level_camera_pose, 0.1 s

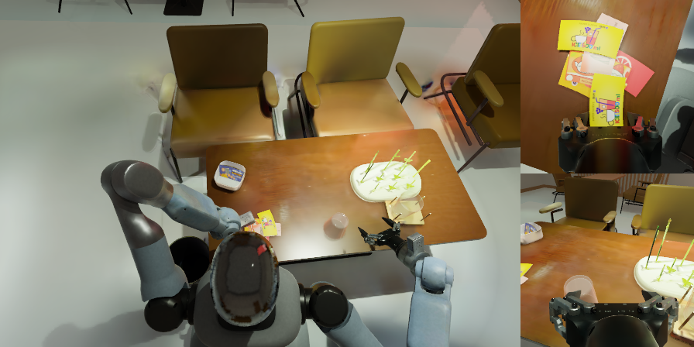R 438 1067 402, -31 58 75, 92 -1 39, 103. L -53 1214 361, 13 99 6, 44 0 -90, 69. Camera 1231, 2 87 50, 100 -2 0
R610767350469558575592499539103 L487804340513599506544500410069

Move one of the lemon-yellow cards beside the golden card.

L487804340513599506544500410068
